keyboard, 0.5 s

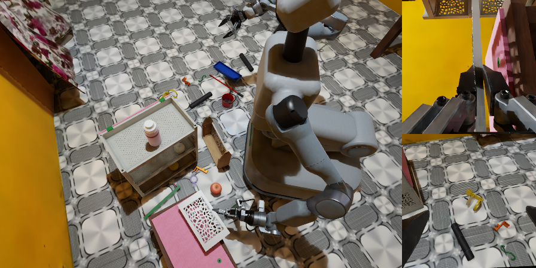R 113 831 1154, -81 57 -16, -22 -2 98, 101. L 63 1144 231, -98 1 19, 1 100 0, 9. Camera 1366, 0 87 50, 100 0 0

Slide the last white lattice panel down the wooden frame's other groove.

L> r4 x9
